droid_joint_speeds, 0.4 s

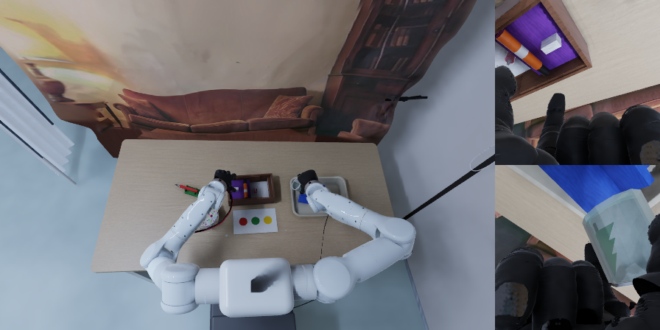R joints -3 -23 -26 -110 -27 30 16, 489 -288 152, 5 20 -98, -99 15 -2, 55, tips -7 -110 196, 0 -178 197, -5 -135 119, 4 -134 105, 26 -135 103. L joints 62 -57 -50 -106 61 18 -49, 499 83 164, -5 -48 -87, 100 3 -8, 51, tips 4 122 197, 11 186 195, -2 143 106, 14 142 90, 39 133 86. Camera -103 27 1410, 50 -2 -87, -4 -100 0

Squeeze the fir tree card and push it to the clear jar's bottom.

[0.13, -0.11, -0.13, 0.02, -0.28, 0.06, 0.41, 0.53, 0.000, 0.000, 0.000, 0.000, 0.000, 0.000, 0.000, 0.000, 0.000, 0.000, 0.000, 0.000, 0.000, 0.000, 0.000, 0.06, 0.11, -0.14, 0.10, -0.25, -0.19, 0.04, 0.48, 0.000, 0.000, 0.000, 0.000, 0.000, 0.000, 0.000, 0.000, 0.000, 0.000, 0.000, 0.000, 0.000, 0.000, 0.000]
